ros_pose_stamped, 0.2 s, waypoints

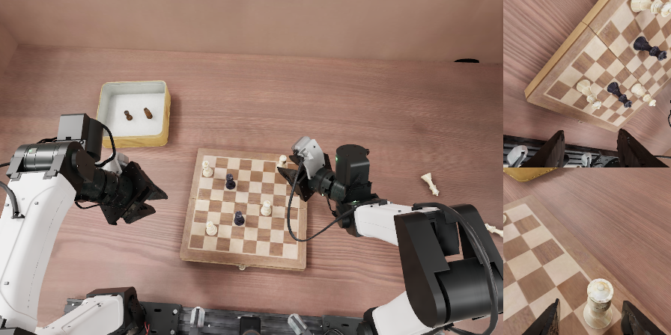R 358 -63 74, 55 70 -46, 77 -63 -4, 35. L 213 199 171, 13 -46 -88, 66 -62 43, 36. Camera 2 -6 809, 42 3 -90, 7 -100 0
right_pose: {position: {x: 0.3583, y: -0.0632, z: 0.0741}, orientation: {x: -0.777, y: -0.356, z: -0.460, w: 0.238}}
right_gripper: {position: 0.0351}
left_pose: {position: {x: 0.2131, y: 0.1990, z: 0.1707}, orientation: {x: 0.900, y: 0.358, z: -0.026, w: 0.247}}
left_gripper: {position: 0.0360}

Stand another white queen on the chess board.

right_pose: {position: {x: 0.3564, y: -0.0833, z: 0.1094}, orientation: {x: -0.764, y: -0.358, z: -0.484, w: 0.231}}
right_gripper: {position: 0.0360}
left_pose: {position: {x: 0.2131, y: 0.1992, z: 0.1705}, orientation: {x: 0.900, y: 0.358, z: -0.026, w: 0.246}}
left_gripper: {position: 0.0358}
